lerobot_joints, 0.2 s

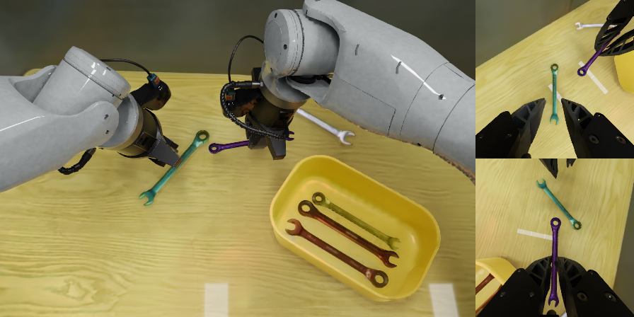R joints -9 -71 -6 -64 22 27 63, 504 -10 82, 1 26 -96, 98 18 6, 9. L joints -6 -43 24 -97 -105 48 14, 481 139 98, 27 -22 -94, -62 -78 1, 26. Camera 105 19 805, 45 0 -89, -1 -100 0
{"right_j1.pos": -8.6, "right_j2.pos": -70.8, "right_j3.pos": -6.3, "right_j4.pos": -64.3, "right_j5.pos": 22.0, "right_j6.pos": 26.8, "right_j7.pos": 62.6, "right_grip.pos": 12, "left_j1.pos": -5.8, "left_j2.pos": -42.6, "left_j3.pos": 23.9, "left_j4.pos": -96.7, "left_j5.pos": -104.6, "left_j6.pos": 47.8, "left_j7.pos": 14.5, "left_grip.pos": 33}

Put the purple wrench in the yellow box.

{"right_j1.pos": -8.3, "right_j2.pos": -57.1, "right_j3.pos": -1.4, "right_j4.pos": -85.0, "right_j5.pos": 23.8, "right_j6.pos": 42.9, "right_j7.pos": 58.6, "right_grip.pos": 0, "left_j1.pos": -3.7, "left_j2.pos": -45.8, "left_j3.pos": 26.7, "left_j4.pos": -93.4, "left_j5.pos": -103.5, "left_j6.pos": 44.2, "left_j7.pos": 13.5, "left_grip.pos": 35}
